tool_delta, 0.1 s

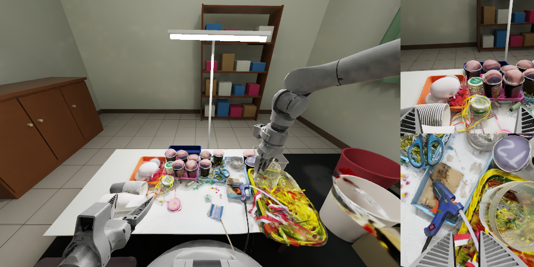R 286 470 473, 0 99 11, 92 -4 38, 31. L -230 447 306, 2 36 93, 100 3 -3, 119. Base. Camera 673, 0 50 86, 100 -1 0

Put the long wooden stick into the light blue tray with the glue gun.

R490474507499501501501 B500500500
